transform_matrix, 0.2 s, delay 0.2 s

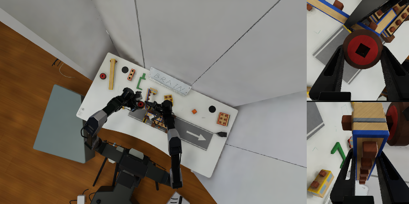R 429 92 149, 2 95 -30, 15 30 94, 31. L 394 127 189, 22 -60 -77, -67 -67 34, 51. Camera 330 -4 1430, 10 4 -99, 41 -91 0
right matrix: -0.988 0.154 0.020 0.429 0.066 0.298 0.952 0.092 0.141 0.942 -0.305 0.149; gripper: 0.031
left matrix: 0.712 -0.667 0.218 0.394 -0.438 -0.665 -0.605 0.127 0.548 0.335 -0.766 0.189; gripper: 0.051

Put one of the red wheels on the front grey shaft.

right matrix: -0.995 0.092 0.026 0.430 0.048 0.249 0.967 0.096 0.083 0.964 -0.252 0.178; gripper: 0.000
left matrix: 0.741 -0.650 0.169 0.383 -0.457 -0.673 -0.582 0.125 0.491 0.354 -0.796 0.167; gripper: 0.010
